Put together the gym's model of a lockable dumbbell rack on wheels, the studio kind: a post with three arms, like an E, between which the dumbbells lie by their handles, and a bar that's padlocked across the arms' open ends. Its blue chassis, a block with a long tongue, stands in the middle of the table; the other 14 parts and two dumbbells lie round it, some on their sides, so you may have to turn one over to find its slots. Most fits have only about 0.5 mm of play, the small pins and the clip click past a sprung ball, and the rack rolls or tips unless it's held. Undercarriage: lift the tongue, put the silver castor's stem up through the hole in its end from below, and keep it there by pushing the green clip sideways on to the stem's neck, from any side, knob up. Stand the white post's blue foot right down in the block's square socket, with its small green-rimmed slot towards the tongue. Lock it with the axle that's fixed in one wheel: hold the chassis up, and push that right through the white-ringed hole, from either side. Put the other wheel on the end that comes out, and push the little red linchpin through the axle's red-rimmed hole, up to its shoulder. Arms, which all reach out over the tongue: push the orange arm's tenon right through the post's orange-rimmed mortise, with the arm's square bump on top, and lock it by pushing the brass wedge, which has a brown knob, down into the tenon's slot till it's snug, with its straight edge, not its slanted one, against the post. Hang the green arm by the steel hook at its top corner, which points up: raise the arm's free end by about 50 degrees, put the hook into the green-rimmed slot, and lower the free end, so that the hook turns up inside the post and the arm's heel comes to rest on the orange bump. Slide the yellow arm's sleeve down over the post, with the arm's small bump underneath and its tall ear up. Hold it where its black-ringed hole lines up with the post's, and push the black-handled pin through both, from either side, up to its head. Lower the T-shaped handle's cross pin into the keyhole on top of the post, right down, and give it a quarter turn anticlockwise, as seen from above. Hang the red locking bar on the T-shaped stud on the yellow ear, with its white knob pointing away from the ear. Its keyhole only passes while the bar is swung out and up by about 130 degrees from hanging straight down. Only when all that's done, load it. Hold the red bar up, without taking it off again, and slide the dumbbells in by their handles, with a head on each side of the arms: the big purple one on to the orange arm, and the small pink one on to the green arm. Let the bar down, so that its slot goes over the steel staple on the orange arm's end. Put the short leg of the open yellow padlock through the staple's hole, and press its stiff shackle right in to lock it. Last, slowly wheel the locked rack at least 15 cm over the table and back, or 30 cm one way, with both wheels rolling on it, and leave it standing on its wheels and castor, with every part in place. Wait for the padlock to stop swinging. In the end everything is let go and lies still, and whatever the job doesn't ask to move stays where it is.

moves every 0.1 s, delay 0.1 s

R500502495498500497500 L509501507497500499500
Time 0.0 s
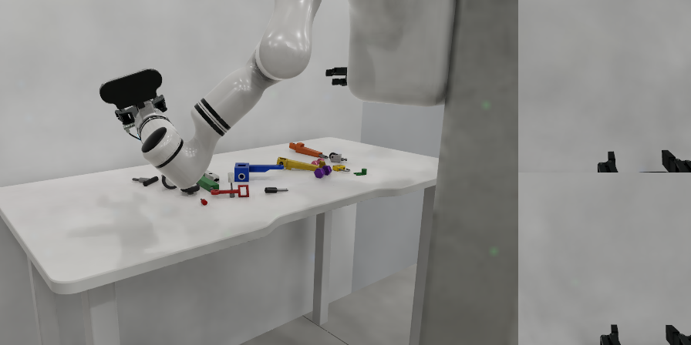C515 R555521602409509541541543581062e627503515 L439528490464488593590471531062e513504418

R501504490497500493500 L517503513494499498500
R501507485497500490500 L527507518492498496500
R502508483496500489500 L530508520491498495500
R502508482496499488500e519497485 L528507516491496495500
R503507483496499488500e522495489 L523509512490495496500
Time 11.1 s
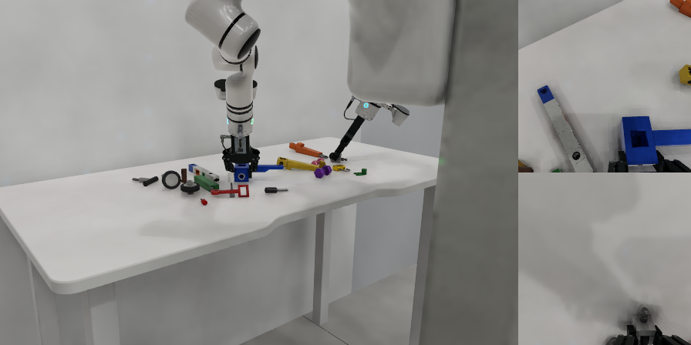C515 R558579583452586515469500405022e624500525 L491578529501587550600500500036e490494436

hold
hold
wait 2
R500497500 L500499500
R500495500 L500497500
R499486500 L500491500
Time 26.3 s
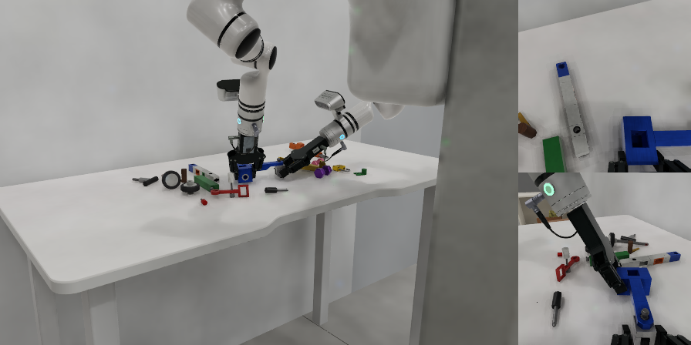C515 R515577538418554479475500597034e612502522 L493577527492588546597496525036e490493437

R519491505
R524487506
R517493505e520498504
R507500502e510497506
R502501500
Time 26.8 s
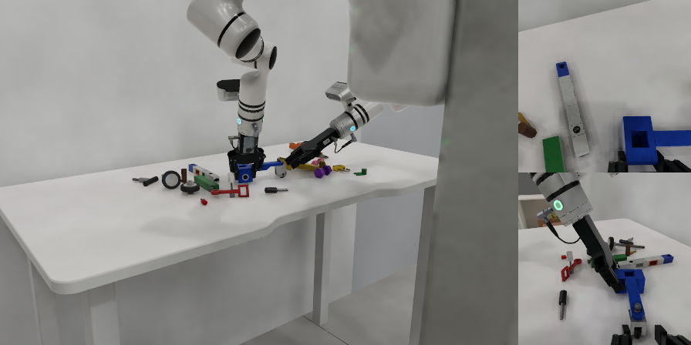C515 R522573540418554479474500597034e619502522 L493577527492588546597496525036e490493437

hold
hold
R501501501
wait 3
R512497502500500499493
R523494504500500498493
R532494505501500496495
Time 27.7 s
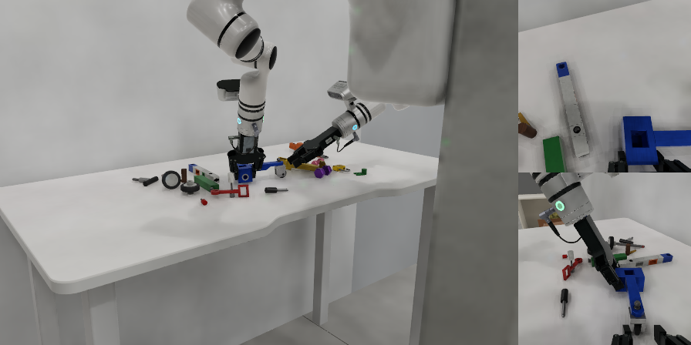C515 R525572540419555479475500597031e622501522 L493577527492588546597496525036e490493437

R534492505501499496500
R536492505502499496500
R523495503
R524496502501500497500
R530494503500500497500
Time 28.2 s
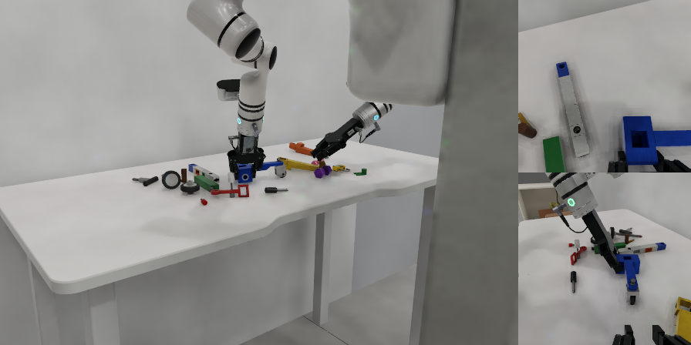C515 R540568543423560480475500597028e635499520 L493577527492588546597496525036e490493437

R538495506501500496500
R522496504
R522501504501500498500
R529504504501499497500
R537507507501500496500
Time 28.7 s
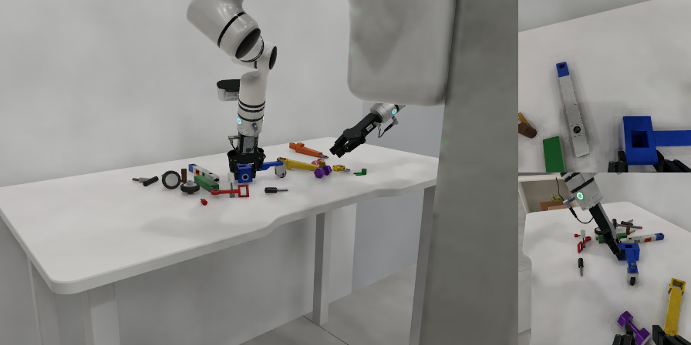C515 R553567545426564480474500597028e642496520 L493577527492588546597496525036e490493437

R522505504
R521506504500501498500
R524506504500500497500
R527507505500500497500
R520505503500500498500
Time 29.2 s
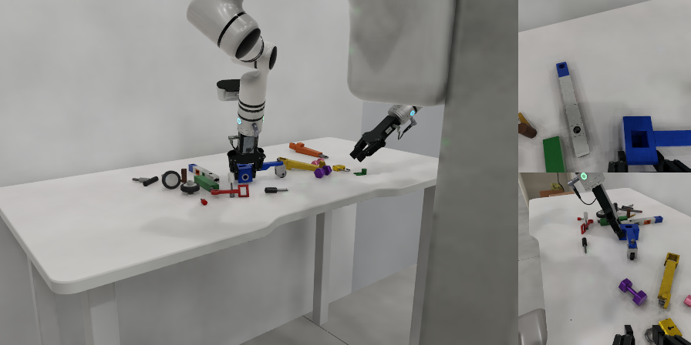C515 R568571547429568481473500596028e647493519 L493577527492588546597496525036e490493437

R516504503
R513503502500500499500
R511502502
R508502502501500499500
R507502502
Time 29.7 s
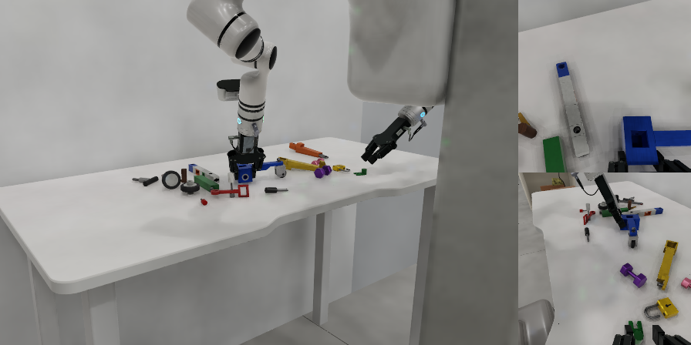C515 R574572548431570481474501597028e648492520 L493577527492588546597496525036e490493437

R507502501
R508502501500500499500
R508501501
R504501501
R502500501
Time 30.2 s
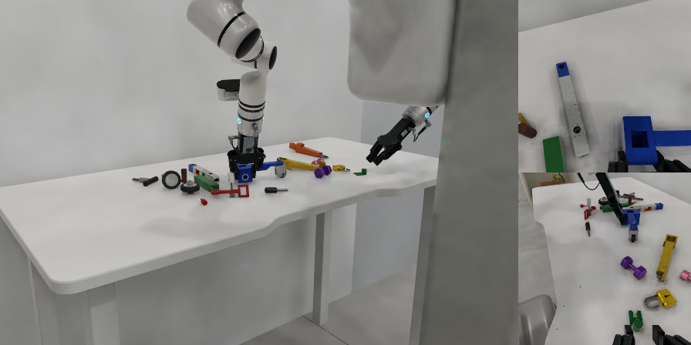C515 R577573549432571481474500596028e649491520 L493577527492588546597496525036e490493437

hold
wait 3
R493505499
R489509498
R488510497500501500500
R493506498
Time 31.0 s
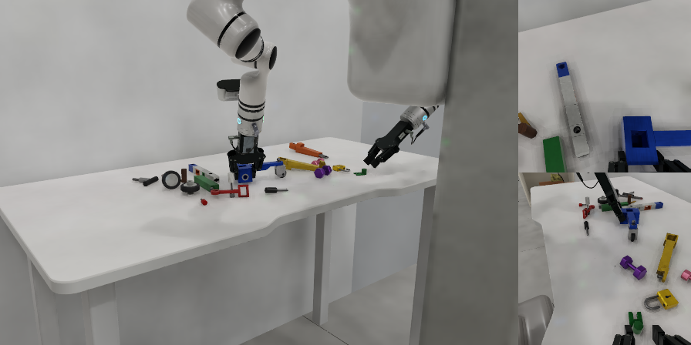C515 R575575549432571482474500597028e648492520 L493577527492588546597496525036e490493437

R494505498
R494506498
R494506498
R494506498
R495505498
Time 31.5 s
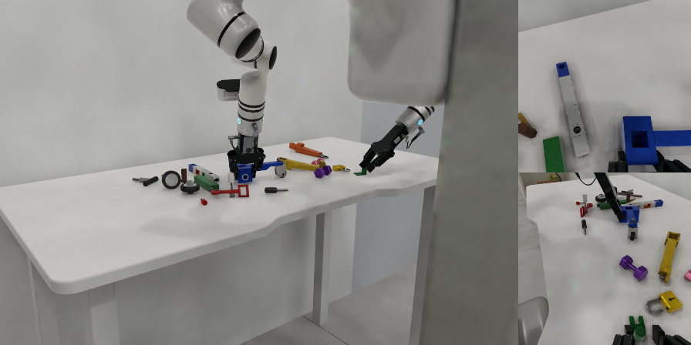C515 R572578548431571482475500597028e645494520 L493577527492588546597496525036e490493437

R496505498
R496505498
R497503498
R499501499
R500501499500500500472
